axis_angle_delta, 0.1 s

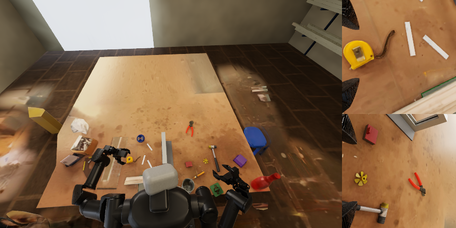R 270 -441 186, 76 32 -56, 37 -93 -3, 92. L 428 333 82, 2 -35 -94, -93 35 -15, 80. Camera -49 -51 1307, 63 -3 -78, -6 -100 -1

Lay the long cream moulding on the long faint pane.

left position: -2.0 -1.7 -0.2; rotation: 0.03 -0.39 -0.92 15.2; gripper: 8.1
